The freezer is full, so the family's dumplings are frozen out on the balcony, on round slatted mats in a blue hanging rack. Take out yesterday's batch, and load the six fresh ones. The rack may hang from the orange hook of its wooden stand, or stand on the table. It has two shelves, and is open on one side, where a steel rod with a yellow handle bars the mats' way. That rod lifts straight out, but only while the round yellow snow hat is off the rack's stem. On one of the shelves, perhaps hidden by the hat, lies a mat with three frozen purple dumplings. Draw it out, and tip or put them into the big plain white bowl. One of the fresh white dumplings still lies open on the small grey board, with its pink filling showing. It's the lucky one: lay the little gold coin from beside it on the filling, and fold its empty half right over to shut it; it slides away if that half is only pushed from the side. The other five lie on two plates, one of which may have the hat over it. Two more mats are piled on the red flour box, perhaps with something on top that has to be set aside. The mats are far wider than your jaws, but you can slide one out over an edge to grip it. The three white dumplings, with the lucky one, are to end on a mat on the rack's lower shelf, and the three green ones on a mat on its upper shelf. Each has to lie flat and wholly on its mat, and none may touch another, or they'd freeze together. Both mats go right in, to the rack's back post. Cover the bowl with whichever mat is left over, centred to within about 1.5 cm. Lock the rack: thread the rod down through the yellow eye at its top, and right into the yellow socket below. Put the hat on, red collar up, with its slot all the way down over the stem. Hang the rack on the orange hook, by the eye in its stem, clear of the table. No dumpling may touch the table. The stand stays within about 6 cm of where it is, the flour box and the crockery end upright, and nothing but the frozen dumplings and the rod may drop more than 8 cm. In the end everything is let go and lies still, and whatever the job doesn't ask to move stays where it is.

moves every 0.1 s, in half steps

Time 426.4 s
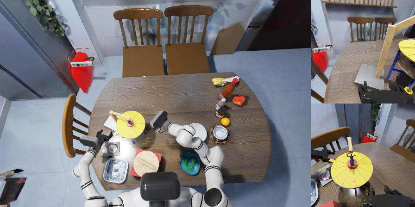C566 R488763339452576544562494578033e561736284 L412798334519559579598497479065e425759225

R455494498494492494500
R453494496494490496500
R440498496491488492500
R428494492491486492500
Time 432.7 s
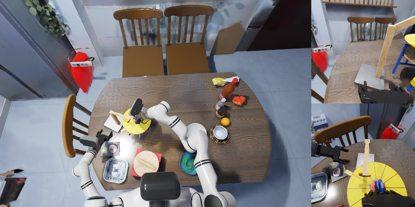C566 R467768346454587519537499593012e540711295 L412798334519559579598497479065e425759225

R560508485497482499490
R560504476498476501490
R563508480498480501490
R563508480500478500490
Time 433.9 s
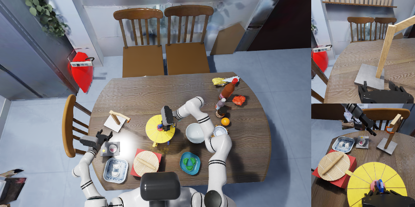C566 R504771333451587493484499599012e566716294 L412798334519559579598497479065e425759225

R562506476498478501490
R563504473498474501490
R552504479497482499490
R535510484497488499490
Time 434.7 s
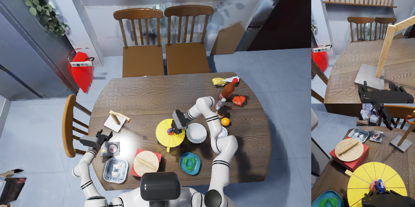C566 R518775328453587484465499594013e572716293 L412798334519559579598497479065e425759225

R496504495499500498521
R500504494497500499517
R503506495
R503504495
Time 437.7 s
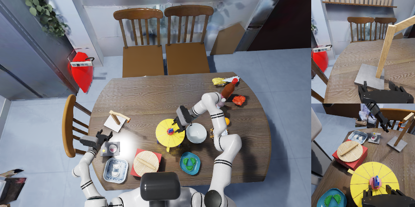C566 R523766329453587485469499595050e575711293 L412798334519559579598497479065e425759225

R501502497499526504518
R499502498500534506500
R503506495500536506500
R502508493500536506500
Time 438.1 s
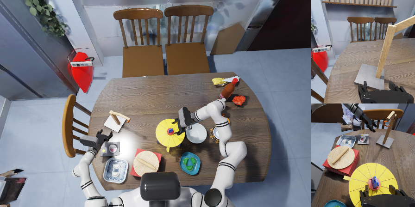C566 R523766329447585498494499600060e582719287 L412798334519559579598497479065e425759225

R501512491500536506500
R501514489502538506500
R501514489502536506500
R501512489500532506500
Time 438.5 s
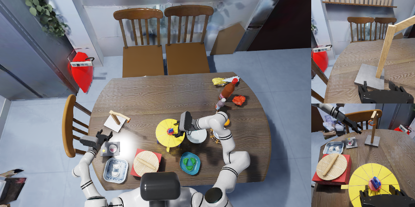C566 R523769327445583513521499598060e588729278 L412798334519559579598497479065e425759225

R500508494499522504500
R500508494501522504500
R499510492502530506500
R501510491499524504500
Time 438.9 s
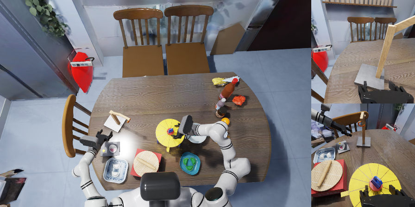C566 R522770325446581523539500592060e589735272 L412798334519559579598497479065e425759225

R501504496501510502500
hold
hold
hold
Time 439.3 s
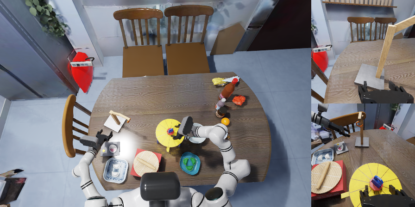C566 R522771325446581525541499591060e589736271 L412798334519559579598497479065e425759225

hold
R494514506
R485530511
R476538510
R474536511
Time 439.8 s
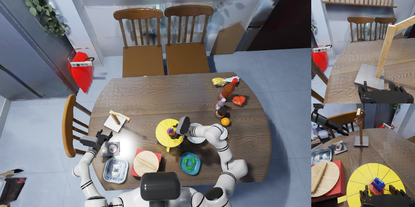C566 R520776327446581525541499591060e587738270 L412798334519559579598497479065e425759225

R479526507
R485516505
R492508502498498501469
R498502501498498501469
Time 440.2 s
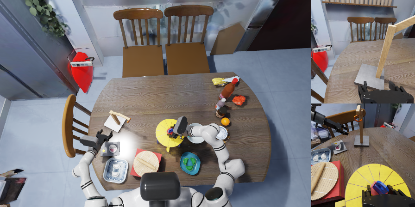C566 R517780328446581524541500591046e585740271 L412798334519559579598497479065e425759225

R497484499500500500480
R500468500500500500489
R498438501502498499488
R500418500502500499488
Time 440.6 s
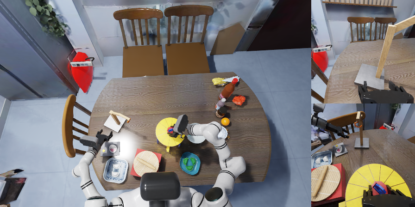C566 R517771328446581524542501591042e585736274 L412798334519559579598497479065e425759225

R499414503
R501422502
R500444500
R500462500
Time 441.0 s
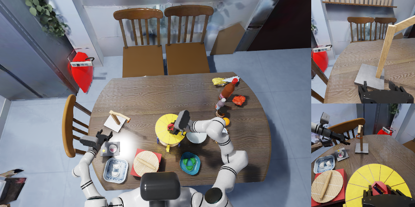C566 R516757328446580525542500591042e586728280 L412798334519559579598497479065e425759225

R502482499
R501492502
R502500499
hold
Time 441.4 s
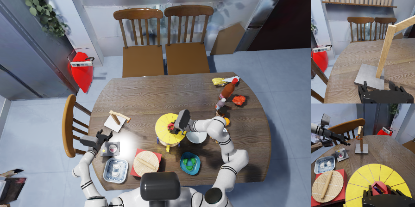C566 R517756328446581525542500591042e586726281 L412798334519559579598497479065e425759225

hold
R509498522500506500490
R517498545500516500490
R523498564500522500490
R526498567500524500490
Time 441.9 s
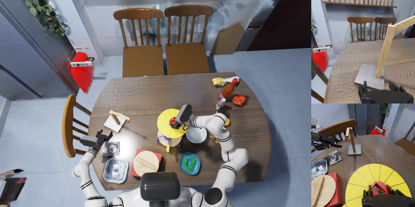C566 R520756338449581530552501585042e585725283 L412798334519559579598497479065e425759225

R527498569502524499490
R516498543502514499490
R516498543500516500490
R523500558500522500490
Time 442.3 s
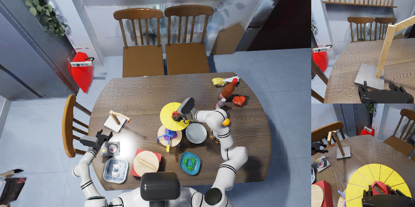C566 R525756349454580537564501577042e584723284 L412798334519559579598497479065e425759225

R527500569502526499490
R517500545500516500490
R518508543500516500490
R526518555499522498490
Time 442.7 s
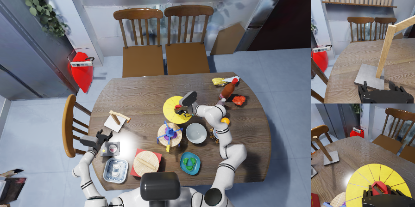C566 R530758360460581544575501566042e582722286 L412798334519559579598497479065e425759225

R530524560501526497490
R526534546502524499490
R524550536500522500490
R528560533498522501490
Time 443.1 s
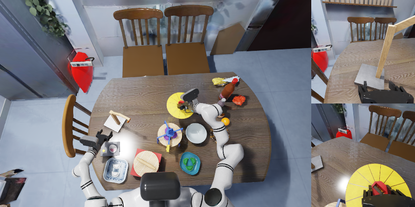C566 R535764369468580550584500554042e580724286 L412798334519559579598497479065e425759225

R518540522500514500490
R516544512500512500490
R518558511500516500490
R524572509498518501490
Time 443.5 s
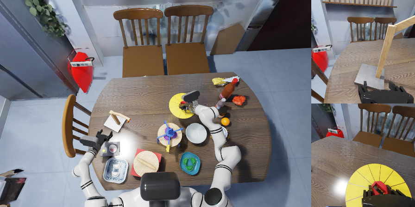C566 R540776373475580554591500542042e578729284 L412798334519559579598497479065e425759225

R515548508500510500490
R517548507500512500490
R518558511500516500490
R521574508497516499490
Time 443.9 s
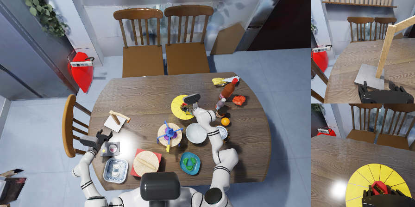C566 R544788375481580556595500533042e577734281 L412798334519559579598497479065e425759225

R513550506500510500490
R514548506500510500490
R520558510500514500490
R522570510498518501490
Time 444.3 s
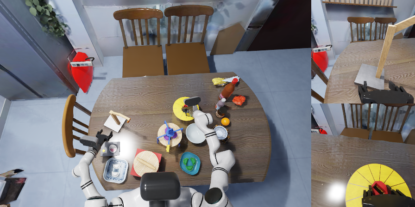C566 R548799377486581558597500523042e574738279 L412798334519559579598497479065e425759225

R513548506500512500490
R511546507500510500490
R516558512500514500490
R520568510500516500490
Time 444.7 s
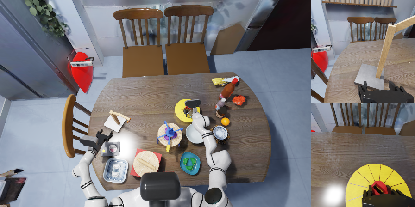C566 R552809378492581558599500514042e570739279 L412798334519559579598497479065e425759225

R505536509502508499490
R499532504
R500542506500502500490
R500532500
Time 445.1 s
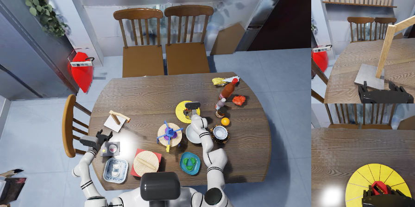C566 R554819379495581559600499509042e566739281 L412798334519559579598497479065e425759225

R492510502
R493508504
R497510499501500502515
R496500501501500502515
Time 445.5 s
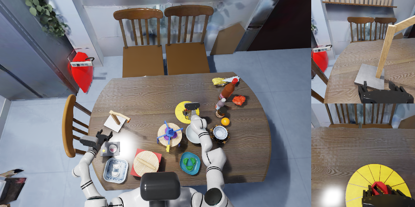C566 R553821380494581559600500509049e564739281 L412798334519559579598497479065e425759225

R498500501500500500512
hold
hold
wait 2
R500486500
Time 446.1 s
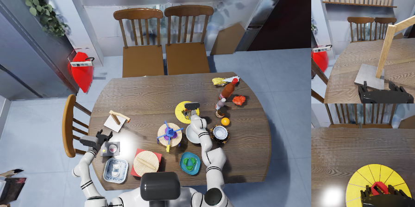C566 R553821380494581559600500509056e564739281 L412798334519559579598497479065e425759225

R500472500
R505462503
R508460499
R506468500
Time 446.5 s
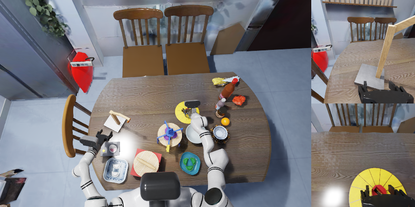C566 R552813380494580559600500510056e567739280 L412798334519559579598497479065e425759225

R508478499
R506490498
R506496500
R506502498
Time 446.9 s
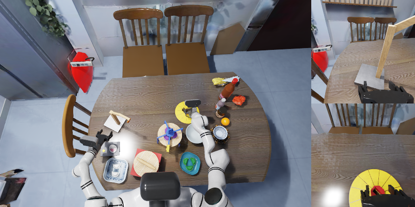C566 R553811380494581559600500509056e569739280 L412798334519559579598497479065e425759225

hold
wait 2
R501490483501500508470
R498478467501500515470
R500470443498504526481
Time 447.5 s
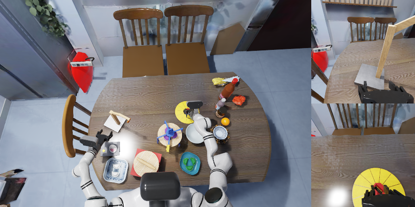C566 R552809377490580559599505510030e572741277 L412798334519559579598497479065e425759225

R496460428498504534500
R497456421497504537500
R495456420497504537500
R493454420499504536500
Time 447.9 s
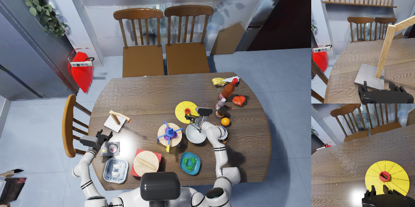C566 R550799362471575559595531508027e581748262 L412798334519559579598497479065e425759225

R492454418497504537500
R493454420497504537500
R492454423499504536500
R487464427498502534500
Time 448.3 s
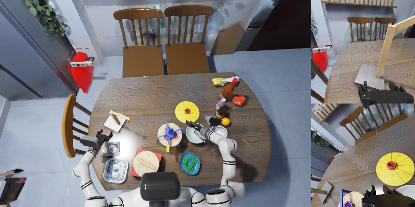C566 R547787344451564560582558505027e585752246 L412798334519559579598497479065e425759225

R482474430498502534500
R486484452499502523500
R481488454498504526500
R471484444500502532500
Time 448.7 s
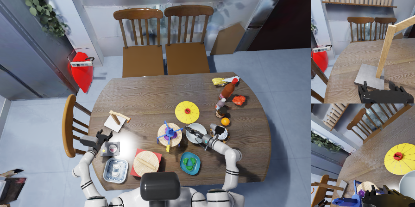C566 R543783333440553560568573504027e583754234 L412798334519559579598497479065e425759225

R481492456497502524500
R478496459497504524500
R466496446500502532500
R474500458499502523500
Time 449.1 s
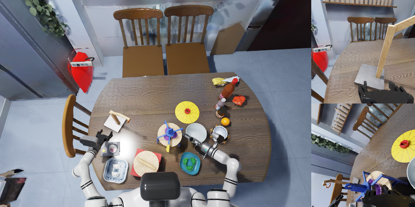C566 R538782324433543560555583503027e577756225 L412798334519559579598497479065e425759225

R475504462497504524500e481498456
R463506451500504532500e476496447
R477508461497504524500
R476504464497504524500
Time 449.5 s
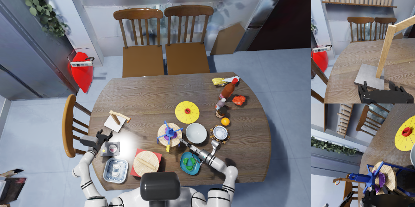C566 R532784315427530562539592502027e572755216 L412798334519559579598497479065e425759225

R463504451502502531500
R470506459498502526500e487492466
R474504464497504524500e498488469
R479506461499504523500
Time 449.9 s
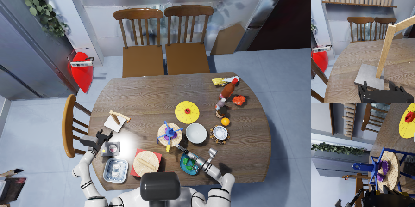C566 R525785306424516563521598501027e568754210 L412798334519559579598497479065e425759225

R477508461497502524500
R483500480501502515500
R487500485499502511500e513492487
R486500482500502513500e519490488
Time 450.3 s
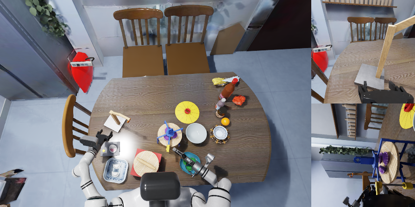C566 R521785301423507563510599501027e566754208 L412798334519559579598497479065e425759225

R494506481497502511500
R493504485499502509500
R489500487501500508500
R490500489501500508500e514496498
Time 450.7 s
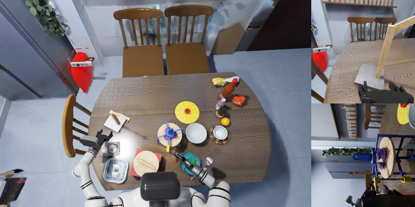C566 R519786297423503564504600501027e566753207 L412798334519559579598497479065e425759225

R491498490501500508500e520494496
R497502490498502507500
R495502491
R496498495
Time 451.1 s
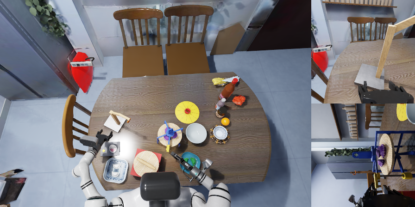C566 R518787296423500564500600500027e568752206 L412798334519559579598497479065e425759225

Re511498501
Re511498503
hold
hold
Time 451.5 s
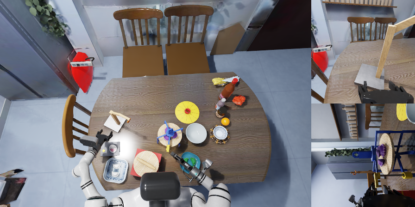C566 R518787295423500564500600500027e569752206 L412798334519559579598497479065e425759225

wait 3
R489500512
R478500522
R466500526
R466500526e504506518
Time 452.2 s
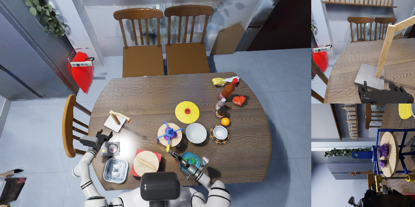C566 R513787300423500564500600500027e568753207 L412798334519559579598497479065e425759225

R475500519e513504515
R487500513
R494502506501500502474
R497500503501500502474
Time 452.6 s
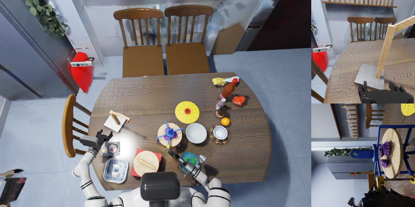C566 R510787302423500564500600500015e569754209 L412798334519559579598497479065e425759225

R501486502500500500486e522492495
R500474500500500500494e527486487
R504450499500502500493
R504434499498502501493
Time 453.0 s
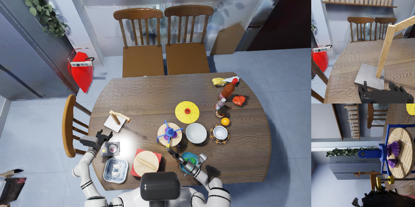C566 R510780302423499564499600500008e573751206 L412798334519559579598497479065e425759225

R503420497
R503416497
R503426497
R503440497
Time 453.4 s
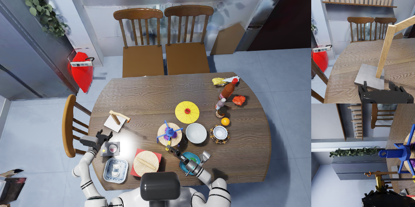C566 R510761302424498564498600500008e578745200 L412798334519559579598497479065e425759225

R501460497
R501474497
R502490499
hold
